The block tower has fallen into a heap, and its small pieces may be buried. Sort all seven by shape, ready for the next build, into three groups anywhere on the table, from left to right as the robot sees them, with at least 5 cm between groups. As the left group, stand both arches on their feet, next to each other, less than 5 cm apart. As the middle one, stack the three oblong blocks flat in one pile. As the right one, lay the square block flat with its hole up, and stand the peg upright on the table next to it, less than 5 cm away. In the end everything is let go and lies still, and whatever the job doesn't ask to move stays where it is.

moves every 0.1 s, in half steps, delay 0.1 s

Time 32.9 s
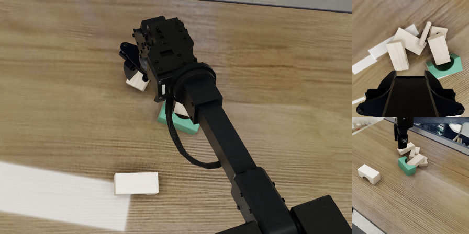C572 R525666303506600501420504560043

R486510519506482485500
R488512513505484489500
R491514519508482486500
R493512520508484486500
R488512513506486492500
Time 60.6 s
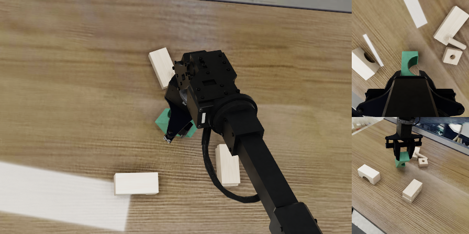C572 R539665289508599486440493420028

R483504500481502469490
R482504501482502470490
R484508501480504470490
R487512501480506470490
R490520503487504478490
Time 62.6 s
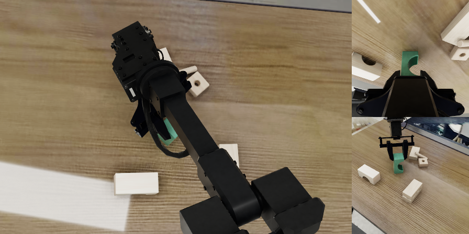C572 R535668288543582461433500426036

R481462509499498504500
R485466507500484500500
R494478501499470494500
R492486497502464494500
R488490496502462497500
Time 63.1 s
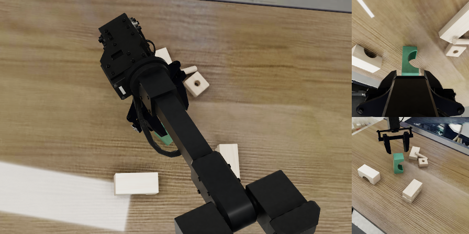C572 R534662289550580466442502419043

R489494492501460496500
R490496490500460493500
R491498489499460494500
R489500487501460496500
R491500486500462493500
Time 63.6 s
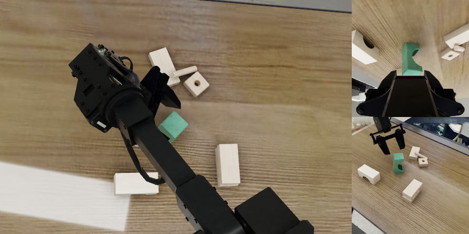C572 R533661288564576485471505404043

R491500486499460494500
R492502487499460494500
R491500489499460494500
R491502489499460494500
R492502487500462493500
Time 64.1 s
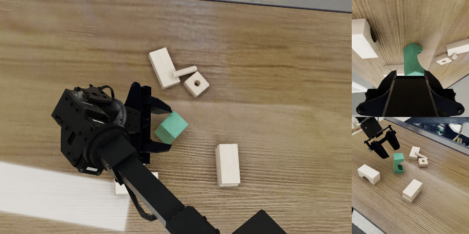C572 R532662286570571508504507400043

R493502485498462493500
R491502489498460493500
R492502487499460494500
R493504485498460493500
R492504487499462494500
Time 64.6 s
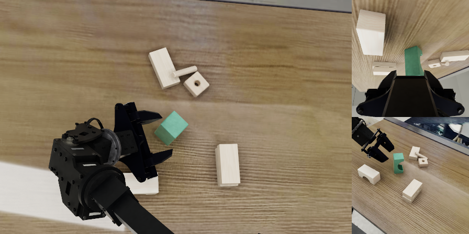C572 R531663284569565531537506407043

R492504487502462494500
R493506485500462493500
R493506485498462493500
R497508490499464494500
R500510493499464494500
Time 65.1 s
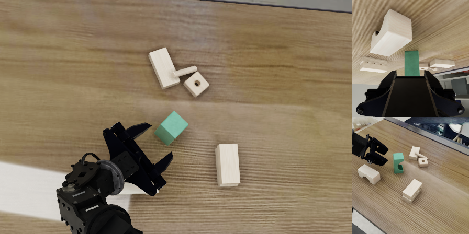C572 R529664282560560554566501425043

R505510496498480496500
R507508500
R510510503
R515512503497502500500
R513512502
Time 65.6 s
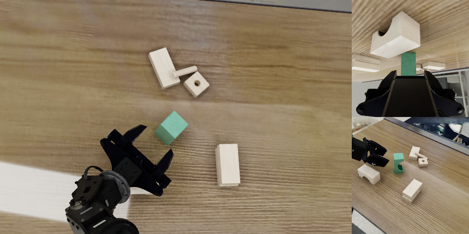C572 R529665283553558562576501435043

R513508499
R508506499
R507506498
R507506498
R507506498
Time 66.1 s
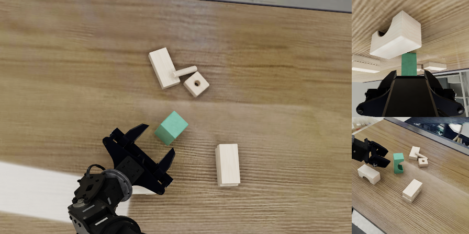C572 R529666283553558561576500434043

R507504498
hold
hold
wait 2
R505506511
R512512524502504501500
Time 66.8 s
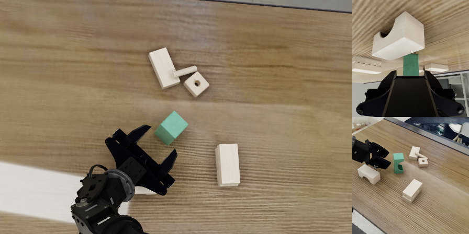C572 R530667283553559561575500434043

R518516526
R521520525
R515516521
R513512517
R505504511
